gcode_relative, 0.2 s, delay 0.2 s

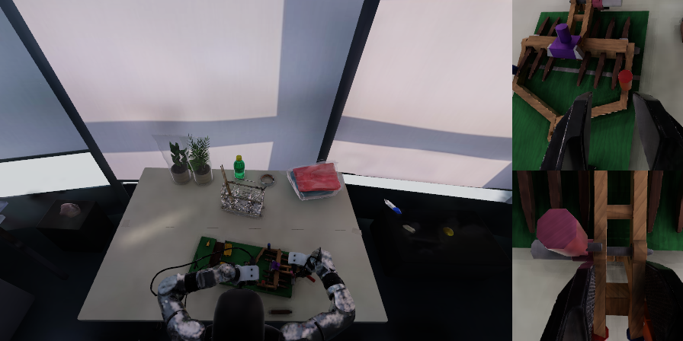R 290 -214 50, 5 39 -92, 99 -15 -1, 32. L 239 -43 109, 17 -72 -67, -98 -3 -21, 30. Camera -104 -17 1073, 69 -1 -73, 2 -100 3

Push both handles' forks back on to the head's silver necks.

T1 G91 G1 X0.4 Y2.2 Z6.9 A-5.7 B0.8 C-0.1 S0.0
T2 G91 G1 X0.0 Y0.0 Z0.0 A0.0 B0.0 C0.0 S31.3
